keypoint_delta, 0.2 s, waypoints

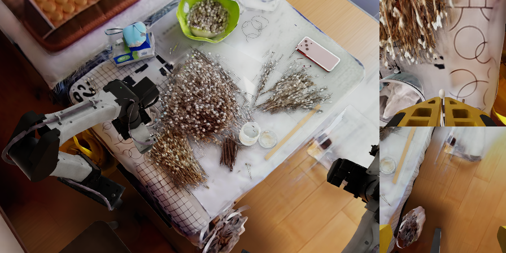R 397 779 172, 19 90 39, 89 1 -45, 94. L -172 1004 381, 0 100 0, -82 0 -58, 1. Camera 1088, 0 93 37, 100 0 0

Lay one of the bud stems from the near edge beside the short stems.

R500500500 L463512565506500495492501497
